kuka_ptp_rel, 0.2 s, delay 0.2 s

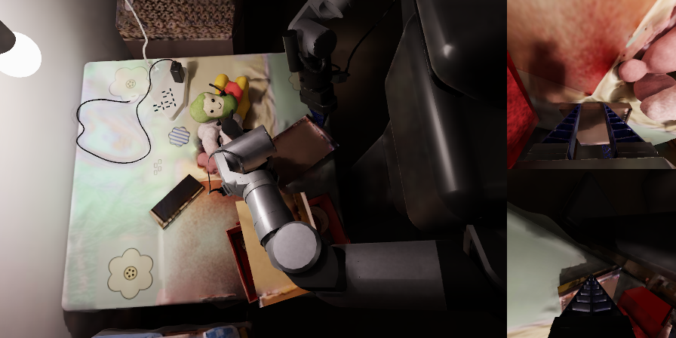R joints 3 -67 35 -119 -75 60 80, 104 -205 26, -26 39 -88, -56 68 47, 0. L joints -75 13 -82 -64 84 69 -6, 277 -68 23, -18 -9 -98, 47 -88 -1, 45. Camera 331 194 956, -2 -28 -96, -100 6 0

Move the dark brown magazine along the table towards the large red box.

R: PTP_REL {A1 -0.05, A2 0.10, A3 0.04, A4 0.04, A5 0.07, A6 0.04, A7 0.05}
L: PTP_REL {A1 -0.18, A2 -0.08, A3 -0.11, A4 0.13, A5 0.16, A6 0.06, A7 0.02}
L: GRIP(44.5)
